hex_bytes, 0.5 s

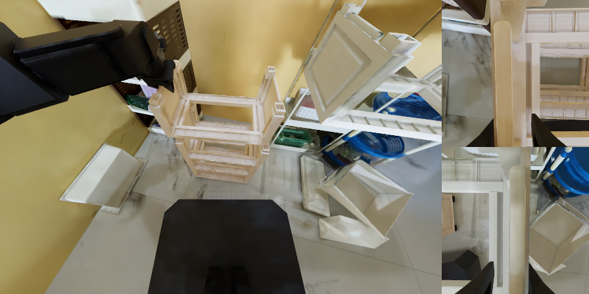R 643 124 259, 3 95 32, 98 3 -18, 25. L -186 277 399, 2 95 33, 100 1 -9, 25. Base. Camera 937, 0 87 50, 100 0 0

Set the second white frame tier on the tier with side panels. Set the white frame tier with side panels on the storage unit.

81982A7D07FC80682CFFF80E8427D97F6804839FFF800800800
